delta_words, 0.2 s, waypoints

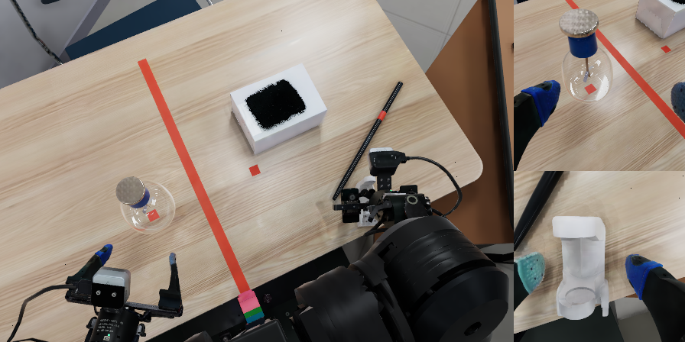R 215 853 209, -3 94 34, 100 1 6, 66. L -179 708 89, 12 38 92, 99 0 -13, 93. Camera 872, 0 95 30, 100 0 0

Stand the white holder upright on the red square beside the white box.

R down 4 away 2 tipaway 0 open 1 L right 0 open 1
